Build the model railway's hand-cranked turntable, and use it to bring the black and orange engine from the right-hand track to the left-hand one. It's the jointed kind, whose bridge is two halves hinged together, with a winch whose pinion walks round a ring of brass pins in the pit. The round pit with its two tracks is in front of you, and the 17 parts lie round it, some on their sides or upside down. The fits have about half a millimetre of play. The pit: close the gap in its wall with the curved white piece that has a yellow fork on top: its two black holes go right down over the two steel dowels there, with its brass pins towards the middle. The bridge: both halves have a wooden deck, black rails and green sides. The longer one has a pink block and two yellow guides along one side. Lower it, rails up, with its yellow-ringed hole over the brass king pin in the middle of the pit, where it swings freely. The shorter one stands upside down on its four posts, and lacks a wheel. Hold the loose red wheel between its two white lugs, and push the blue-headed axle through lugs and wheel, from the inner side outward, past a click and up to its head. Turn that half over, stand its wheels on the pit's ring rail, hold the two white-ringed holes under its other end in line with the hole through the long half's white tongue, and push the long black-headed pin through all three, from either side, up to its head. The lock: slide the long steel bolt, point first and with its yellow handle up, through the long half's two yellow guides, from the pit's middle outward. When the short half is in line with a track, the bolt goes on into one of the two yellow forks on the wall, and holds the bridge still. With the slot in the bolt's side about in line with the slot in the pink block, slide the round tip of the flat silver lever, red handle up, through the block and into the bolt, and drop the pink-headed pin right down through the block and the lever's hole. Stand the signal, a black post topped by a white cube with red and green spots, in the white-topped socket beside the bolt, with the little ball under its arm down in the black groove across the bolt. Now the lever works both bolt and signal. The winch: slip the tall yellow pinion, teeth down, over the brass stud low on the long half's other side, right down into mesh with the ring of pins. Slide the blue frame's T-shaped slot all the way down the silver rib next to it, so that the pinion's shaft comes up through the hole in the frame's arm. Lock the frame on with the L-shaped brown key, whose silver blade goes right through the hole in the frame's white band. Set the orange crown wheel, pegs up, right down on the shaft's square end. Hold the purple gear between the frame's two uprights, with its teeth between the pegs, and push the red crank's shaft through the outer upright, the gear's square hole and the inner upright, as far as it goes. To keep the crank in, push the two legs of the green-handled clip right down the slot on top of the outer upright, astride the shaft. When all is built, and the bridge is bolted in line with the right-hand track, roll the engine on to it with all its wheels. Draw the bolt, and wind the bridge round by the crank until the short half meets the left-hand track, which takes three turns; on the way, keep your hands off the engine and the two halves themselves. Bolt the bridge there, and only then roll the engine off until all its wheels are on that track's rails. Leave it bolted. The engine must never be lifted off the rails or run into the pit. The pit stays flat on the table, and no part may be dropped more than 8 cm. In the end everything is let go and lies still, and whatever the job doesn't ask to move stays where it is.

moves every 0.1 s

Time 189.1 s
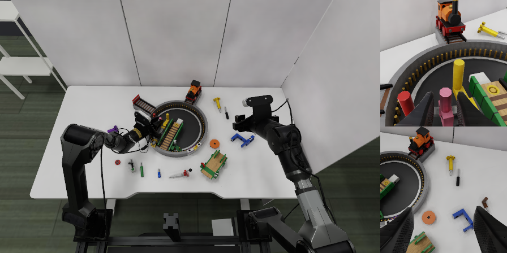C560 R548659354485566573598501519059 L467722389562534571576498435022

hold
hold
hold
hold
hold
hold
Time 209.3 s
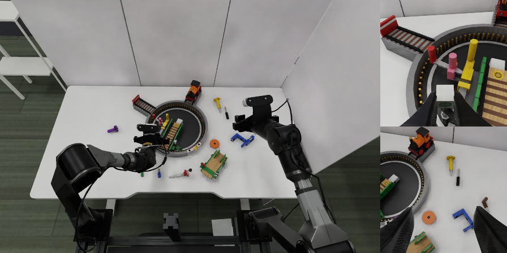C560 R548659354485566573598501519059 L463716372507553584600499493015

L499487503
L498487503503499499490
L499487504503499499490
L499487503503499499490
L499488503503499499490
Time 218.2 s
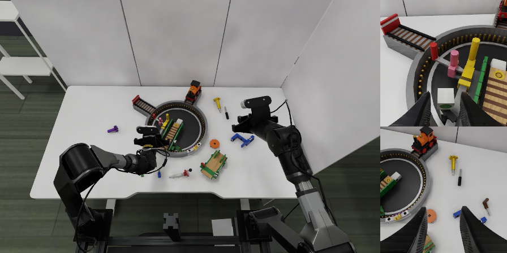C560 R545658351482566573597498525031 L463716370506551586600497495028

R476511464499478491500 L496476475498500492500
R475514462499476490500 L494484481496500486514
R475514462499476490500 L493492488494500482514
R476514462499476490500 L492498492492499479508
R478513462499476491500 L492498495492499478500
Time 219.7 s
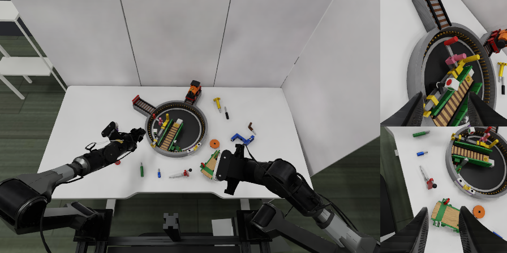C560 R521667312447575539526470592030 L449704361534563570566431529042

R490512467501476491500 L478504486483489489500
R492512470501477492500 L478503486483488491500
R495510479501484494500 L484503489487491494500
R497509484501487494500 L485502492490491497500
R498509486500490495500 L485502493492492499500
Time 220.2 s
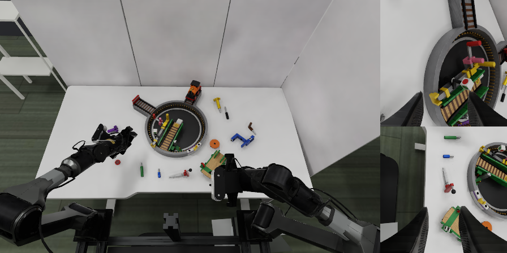C560 R517669303443578527500467594030 L442704357532571563552432551042

R499508487500491495500 L485501494492492499500
R500507489500492496500 L487501495493493499500
R501507492500494496500 L492501497495496500500
R501506495500496497500 L493501497496496500500
R502506497499498497500 L492501497496496501500
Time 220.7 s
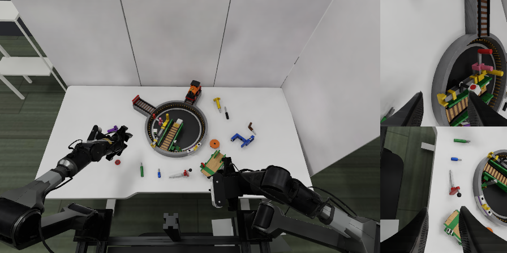C560 R516669300443579523492466594030 L437704355528576559546435561042

R502505498 L491500496496495501500
R502505498 L490500496495495501500
R502505498 L492500497497497501500
R501504499 L495501499
R500504499 L497501500
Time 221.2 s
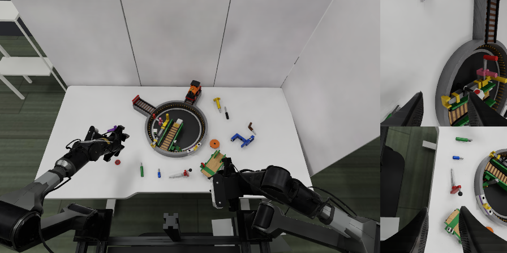C560 R517669299444579523491467594030 L435704354525578557542438566042

R500503499
R500503499
R500502500
hold
hold
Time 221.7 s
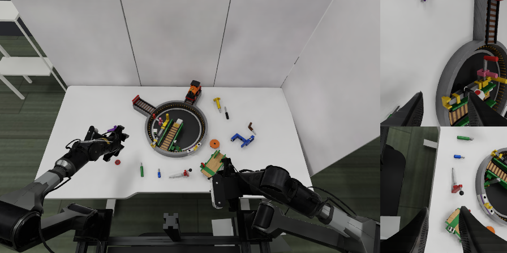C560 R517670299444580522490467594030 L434704354525578557543438566042

hold
hold
R500500500500500500513 L497499500501506505487
R500500500500500500513 L494496500503511510487
R500500500500500500507 L492494500505516514493
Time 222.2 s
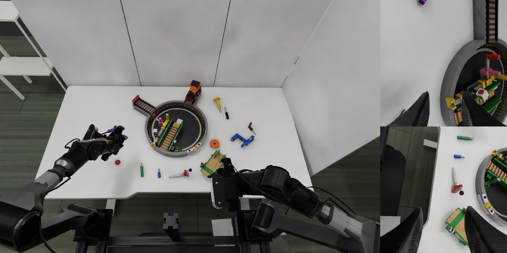C560 R517670299444580522490467594041 L433704354524579557552440561030

L491493500505517515500
L491493499505518516500
L490492499505518516500
L490492499505518516500
L490492500505518516500
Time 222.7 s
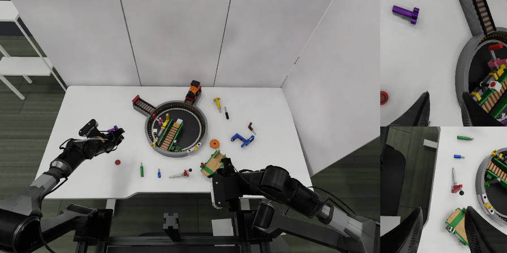C560 R517670299444580522490467594042 L430701353521580556576451541030

L491493500505518516500
L491493500505518516500
L490492500505518516500
L490492499504518516500
R510498497502502505500 L490492499504518516500
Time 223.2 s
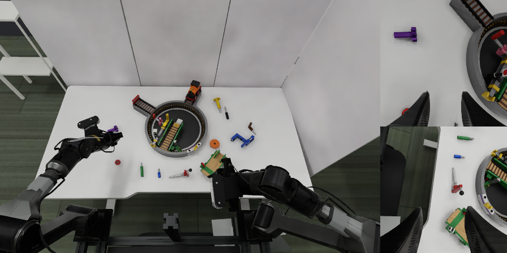C560 R517671299445580522490467594042 L426699353518581556593468517030

R521496494504504509500 L490492499504518516500
R528495493507507515500 L490492499504518516500
R531492495508510520500 L491492500503518516500
R517499504505514520500 L491492500503518516500
R503506511501515518500 L490492499503518516500
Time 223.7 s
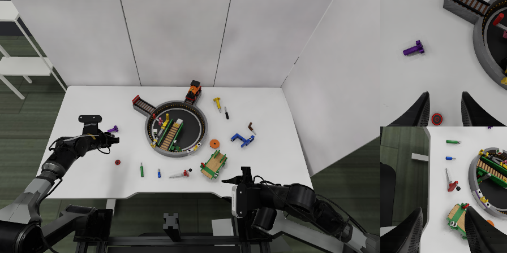C560 R527672296434568532506462592042 L422696353515582556599489490030

R484511518495513510500 L491493499503516514500
R473512520491510503500 L492494499502514513500
R466513520488507499500 L494494499502512511500
R463515520488505497500 L494494499502512511500
R462514520489505497500 L494494500501512510500
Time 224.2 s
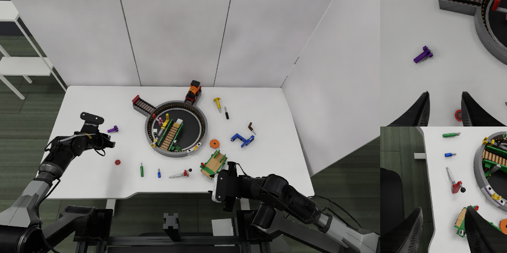C560 R517681303440574529516476596042 L418695352511583555595507471030

R461511520491504497500 L494494500501511510500
R470503516495503499500 L496496500501508507500
R469503515496503500500 L496497499501508507500
R465506516495503499500 L495496499501509508500
R460509518494503499500 L494495499501510509500
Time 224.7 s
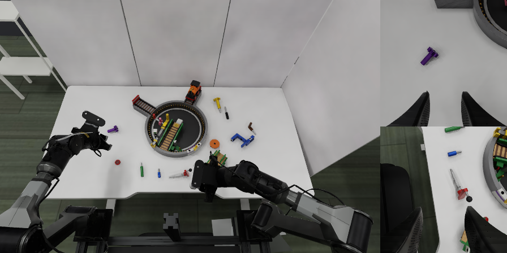C560 R505688309448582522519486597042 L416693352509583554589518458030

R469504514497503500500 L496495500501508507500
R468506514497503501500 L496495500501508507500
R465506516498503502500 L495495499501509508500
R459509519498503501500 L494495499501510509500
R468505515499502502500 L496496499501507507500
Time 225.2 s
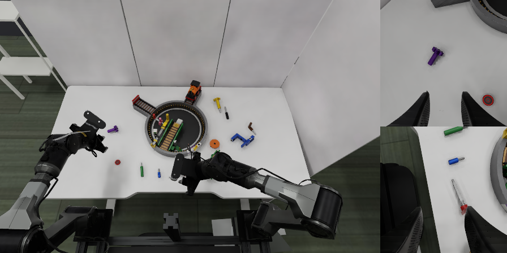C560 R493695315452586517521493597042 L414692351507584554580528446030

R467505514499503503500 L496495500501508507500
R464506515499503503500 L495495499500508507500
R458509517499503503500 L494495499500511509500
R467504514500503503500 L496496499500508506500
R466504514500503504500 L497496499500508506500
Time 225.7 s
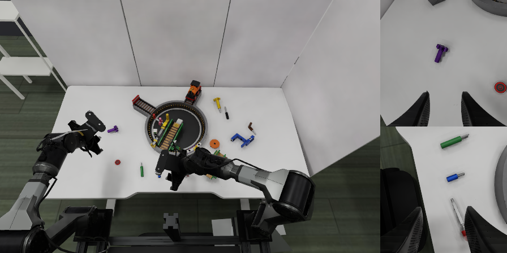C560 R481702320454588515524496597042 L411691351504585553568537437030

R463506515500503504500 L497495499500508507500
R458509518500503505500 L496495499500510508500
R467504514501502505500 L497496499501507506500
R466504514501502505500 L496496499500508507500
R462505515501502506500 L495495499500508508500
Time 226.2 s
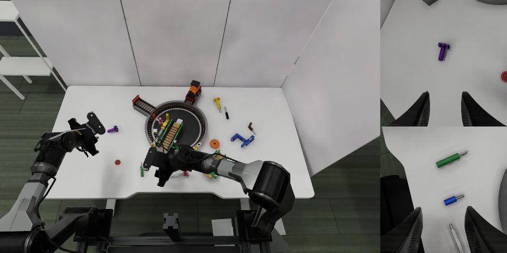C560 R469708325454587515527498596042 L409690350502585553556543429030

R457507517501503506500 L494495499500510509500
R466503514502502506500 L496496499500508507500
R466502514502502506500 L496496499500508507500
R462503515502502507500 L495496499499508507500
R456506517502503508500 L494495498499510508500
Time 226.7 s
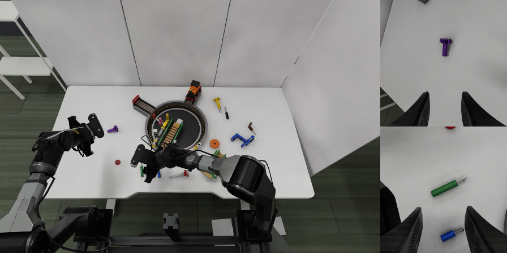C560 R456715330451586516529499596042 L407688350499585552541548422030

R465502513502502507500 L496496499499508506500
R465501513503502507500 L496496499499508507500
R461501515503502508500 L496496499500508507500
R455502517503502509500 L495496498499510508500
R465499513503502508500 L496497498499508506500
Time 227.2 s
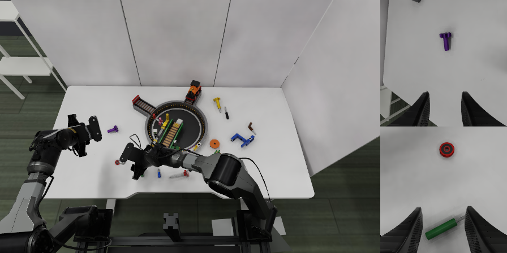C560 R443721335447583518531500595042 L404687350496586552524551417030

R464498513503501508500 L496496498499508507500
R462497514503501509500 L496496499499509507500
R460497515504501509500 L495495499499509508500
R469495511503501508500 L496496499499507506500
R473494509503501507500 L496497498499508507500
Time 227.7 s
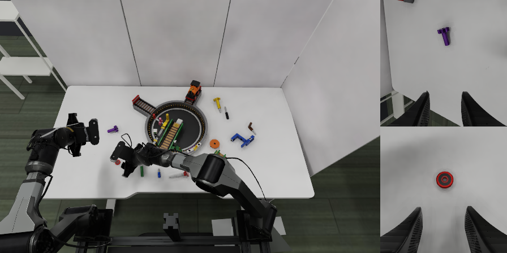C560 R432726339443580519532500595042 L402685349494586551508551415030

R476493508503500507500 L496497498499508507500
R476492509504500507500 L496497498499508507500
R479491508504500506500 L496496499499507506500
R482490506503500506500 L497497499499505504500
R485491505503500505500 L499498499499503502500
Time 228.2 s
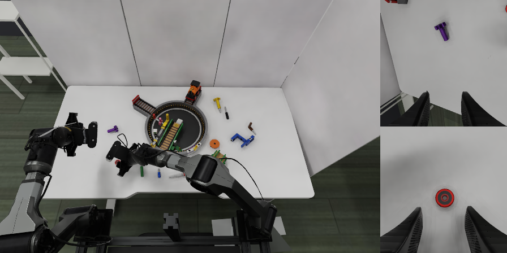C560 R426728341440577520533500595042 L400684349492586551495550414030

R488492505503500505500
R488494505503500504500
R488494505503500504500
R489493504502500504500
R490490503502500504500
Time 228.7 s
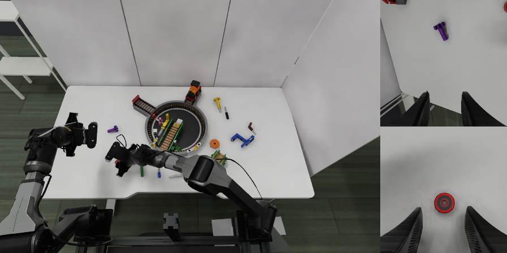C560 R425731342440577521533500595042 L400684349492586550493550414030

R492488504503500504500
R492486503503500504500
R492486503503500504500
R492486503502500504500
R493486503502500504500
R494488503502500504500
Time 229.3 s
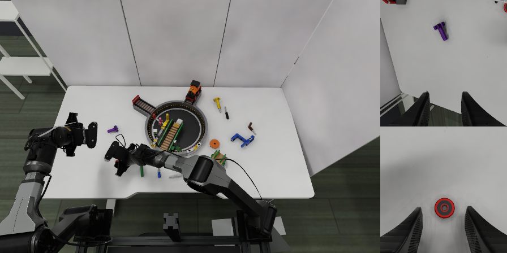C560 R423730342439576521533500595042 L400684349492586550494550413030

R496492502502500503500
R498494501
R499495500
R500496500
R501498500
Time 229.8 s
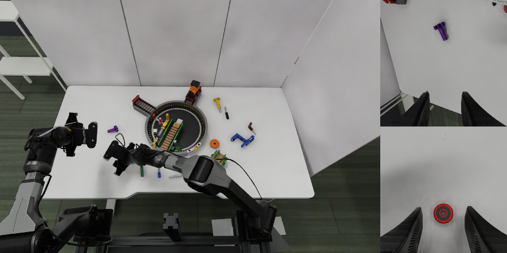C560 R422728343437574523533499594042 L400684349492586550494550413030

hold
hold
hold
R501502499
R501502499
hold
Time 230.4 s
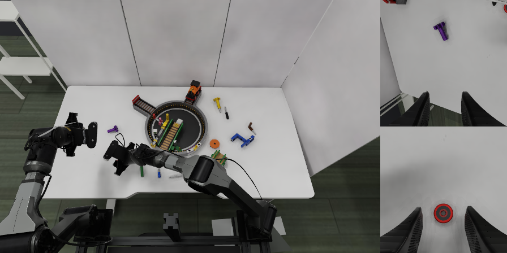C560 R423728343437574523532499595042 L400684349492586550494550413030

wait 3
R498505501
R496510501
R495512502
R495512501
R495511501
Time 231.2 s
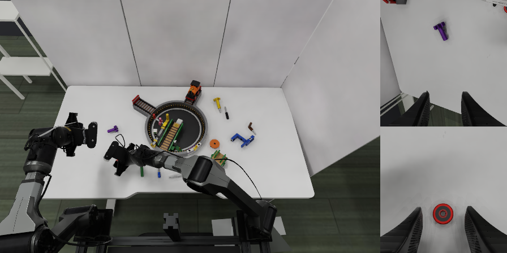C560 R422731343437574523533499594042 L400684349492586550494550413030

R494510501
R494510502
R494511502
R495511501
R495509501
